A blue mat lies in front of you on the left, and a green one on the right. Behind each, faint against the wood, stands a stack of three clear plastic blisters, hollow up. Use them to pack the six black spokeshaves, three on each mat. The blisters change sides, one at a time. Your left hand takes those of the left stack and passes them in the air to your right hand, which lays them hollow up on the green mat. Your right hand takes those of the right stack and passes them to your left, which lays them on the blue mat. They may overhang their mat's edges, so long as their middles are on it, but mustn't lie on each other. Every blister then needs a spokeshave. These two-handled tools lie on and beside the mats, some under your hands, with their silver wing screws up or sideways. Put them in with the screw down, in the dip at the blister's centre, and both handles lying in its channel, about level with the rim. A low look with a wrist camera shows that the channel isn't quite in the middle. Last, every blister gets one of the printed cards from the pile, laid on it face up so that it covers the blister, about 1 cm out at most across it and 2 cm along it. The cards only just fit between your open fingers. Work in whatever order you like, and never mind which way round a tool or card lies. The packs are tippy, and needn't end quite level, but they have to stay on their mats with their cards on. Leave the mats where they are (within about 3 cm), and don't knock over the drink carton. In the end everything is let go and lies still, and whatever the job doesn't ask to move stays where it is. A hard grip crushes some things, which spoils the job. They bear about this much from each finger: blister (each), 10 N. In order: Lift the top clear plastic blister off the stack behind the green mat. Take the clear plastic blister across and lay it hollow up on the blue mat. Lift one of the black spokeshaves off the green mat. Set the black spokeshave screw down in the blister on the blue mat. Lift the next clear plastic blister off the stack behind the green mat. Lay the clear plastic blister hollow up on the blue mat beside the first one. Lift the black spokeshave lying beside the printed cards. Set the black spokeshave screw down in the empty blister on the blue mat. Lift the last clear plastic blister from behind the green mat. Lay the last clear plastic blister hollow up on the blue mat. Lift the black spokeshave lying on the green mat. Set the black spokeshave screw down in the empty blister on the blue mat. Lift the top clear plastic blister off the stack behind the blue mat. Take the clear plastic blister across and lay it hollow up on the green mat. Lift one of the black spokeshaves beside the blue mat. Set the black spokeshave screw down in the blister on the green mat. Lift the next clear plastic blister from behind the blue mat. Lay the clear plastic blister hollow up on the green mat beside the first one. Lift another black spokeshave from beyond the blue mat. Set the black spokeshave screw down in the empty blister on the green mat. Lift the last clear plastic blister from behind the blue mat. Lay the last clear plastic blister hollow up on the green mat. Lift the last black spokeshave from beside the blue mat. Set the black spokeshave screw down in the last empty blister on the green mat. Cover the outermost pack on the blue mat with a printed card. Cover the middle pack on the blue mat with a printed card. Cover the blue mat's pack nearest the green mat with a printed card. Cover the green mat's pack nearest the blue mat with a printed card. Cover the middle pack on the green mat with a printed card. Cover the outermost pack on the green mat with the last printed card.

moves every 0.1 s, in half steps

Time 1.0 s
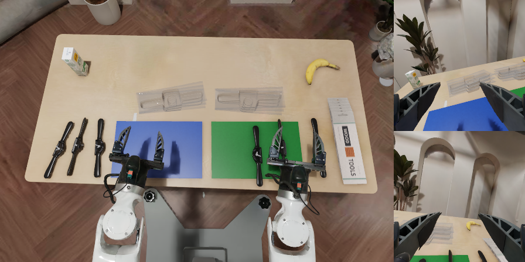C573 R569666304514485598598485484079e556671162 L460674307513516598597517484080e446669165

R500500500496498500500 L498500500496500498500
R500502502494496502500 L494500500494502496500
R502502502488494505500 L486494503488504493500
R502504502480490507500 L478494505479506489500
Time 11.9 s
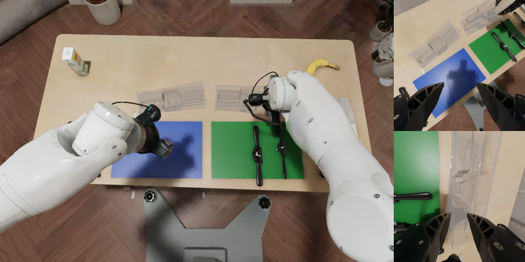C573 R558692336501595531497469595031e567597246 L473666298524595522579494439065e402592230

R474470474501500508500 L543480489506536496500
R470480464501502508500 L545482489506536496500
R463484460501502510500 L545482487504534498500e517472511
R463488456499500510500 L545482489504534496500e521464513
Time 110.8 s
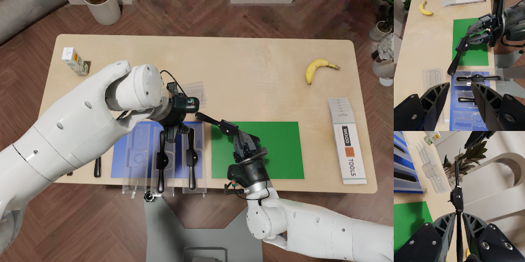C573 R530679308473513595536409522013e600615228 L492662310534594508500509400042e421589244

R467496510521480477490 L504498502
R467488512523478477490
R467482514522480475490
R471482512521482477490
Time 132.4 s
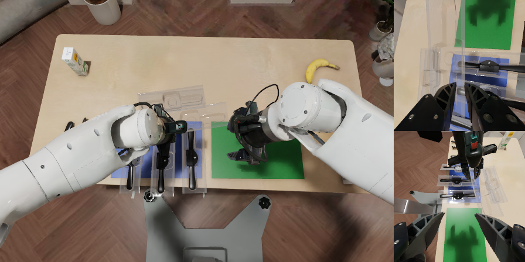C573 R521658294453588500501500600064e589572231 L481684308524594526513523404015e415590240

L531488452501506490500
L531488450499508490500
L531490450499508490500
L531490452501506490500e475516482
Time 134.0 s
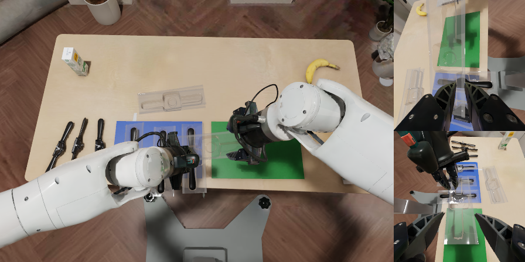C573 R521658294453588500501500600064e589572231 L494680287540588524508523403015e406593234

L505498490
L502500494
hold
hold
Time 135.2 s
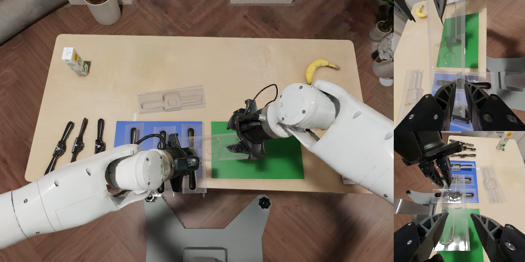C573 R521664298451587502500498600046e588577234 L495680286541588524507523403015e406593233

R506522504
R506520504500498502500
R506518504
R508516499
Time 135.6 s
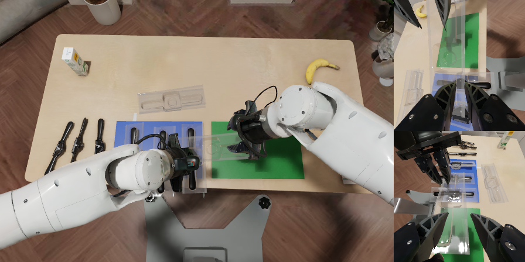C573 R522668299450586501499498600046e588579235 L495680286541588524507523403015e406593233

R508512499
R506512500
R506512500
R508512499
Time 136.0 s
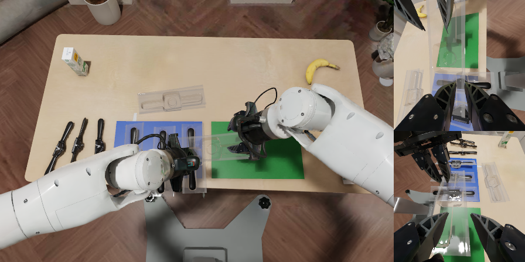C573 R523670299450586501499498600046e588580235 L495680286541588524507523403015e406593233

R508510499
R506506502
R504504500
R504502500
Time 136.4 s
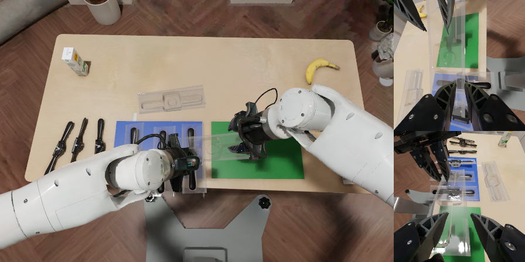C573 R523670299450587501499498600046e588580235 L495680286541588524507523403015e406593233

R504502498
R504502498
R504502498
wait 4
R500500500500500500483
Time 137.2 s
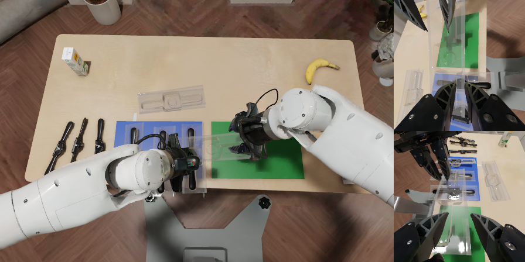C573 R523671299450587501499498600043e588580235 L495680286541588524507523403015e406593233

R500500500500500500483
R500500500500500500490
hold
hold
hold
R500500500500500500507
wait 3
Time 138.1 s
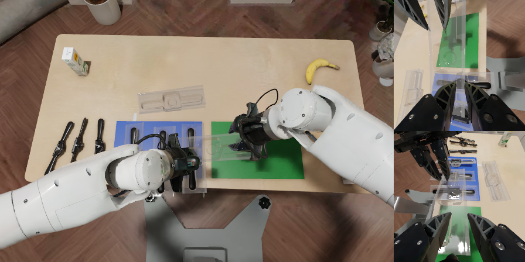C573 R524671299450587501499498600032e588580235 L495680286541588524507523403015e406593233

L500500500500500498514
L500500500500500498514
L500500498500500500508
hold
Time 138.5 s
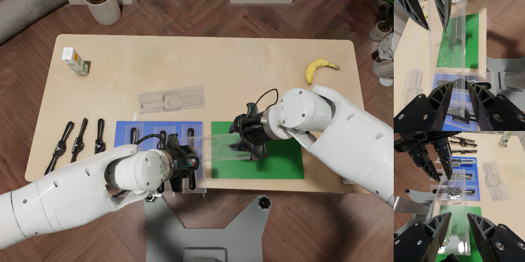C573 R524671299450587501499498600032e588580235 L494680286541588524507523403028e405593233

hold
hold
L498494500
L496488498
L484478495500496500500
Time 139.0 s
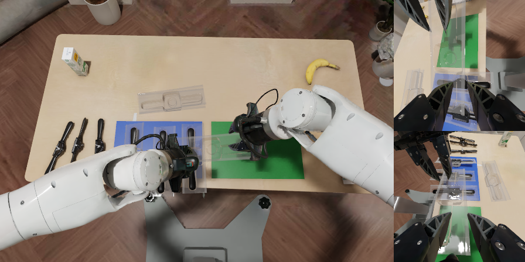C573 R524671299450587501499498600032e588580235 L494679286541588524508523403028e404592232

R502498500 L474470494498494498500
R512496501 L462474496498486498500
R520492501 L454484503498480498500
R528492500502506500500 L450500505496476496500
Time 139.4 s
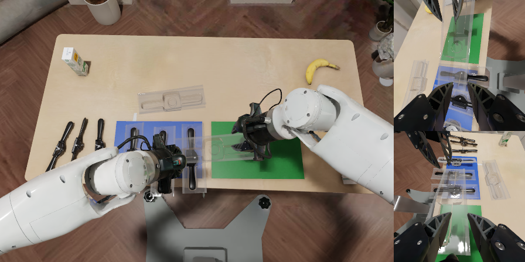C573 R526670298450586501499498600032e590580234 L485675286539588527519521404028e399592225

R530492498504510502500 L449510511496472496500
R522498493504520502500 L446516509494470498500
R513502491504526504500 L448518507494470498500
R503508484504530506500 L448518509494472498500
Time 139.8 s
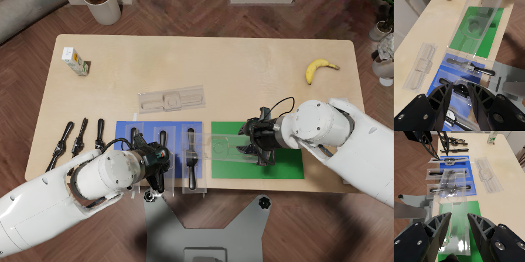C573 R530671297449585512515495599032e597579229 L474678288534588532539518410028e395595220

R499512482504534506500 L448518509494472496500
R493512478503534508500 L445516512496470496500
R493510480505534508500e542528469 L444518510494470498500
R493514478505534508500e540534471 L446518509494472498500
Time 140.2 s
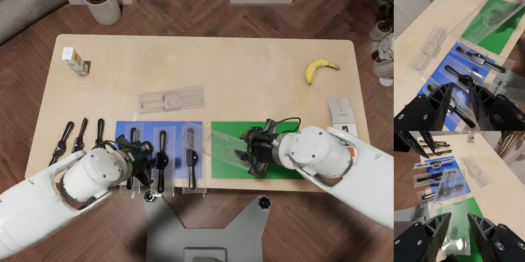C573 R529673295451582529540492591032e604582223 L463681291529589535558514419028e392597216

R490518475503534508500 L447518511496472498500
R492518476502536506500 L444518510496470498500
R492516476505534508500 L446518509494470496500
R492518474505532508500 L446518509494470496500
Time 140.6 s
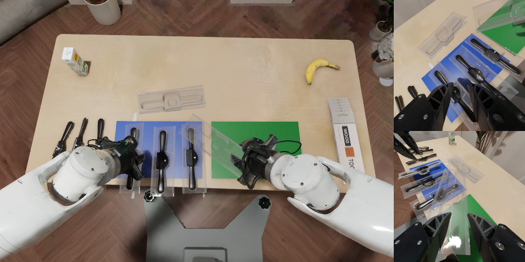C573 R528676291457578545563491577032e609588220 L453684293522590538574510433028e390599212

R492518474503534508500 L445518512496470498500
R490518477503534508500 L447518511496472498500
R490518477504534506500 L447518511494472498500
R490520475504534506500e499542508 L445518512494470496500
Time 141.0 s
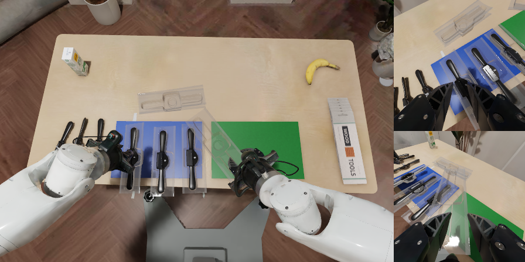C573 R528679288468574559582491556032e610593220 L442688295516591539586507450028e390600211

R484522473503532508500e493546512 L445516512496470496500
R486532471501532508500 L445518512496470498500
R486538471502532506500 L447518511496472498500
R484544469502532506500 L447518511496472498500
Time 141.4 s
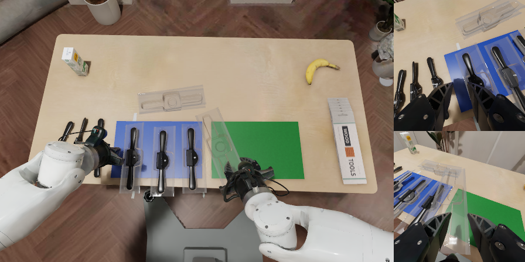C573 R527684284481570569594494533032e606602224 L430692298509592538595504469028e389601210

R482550469503530508500 L445516512496470498500
R484546473503528508500 L447516511494470498500
R489538479500526506500 L453516511496474498500
R489524487500516502500 L470510508498484498500
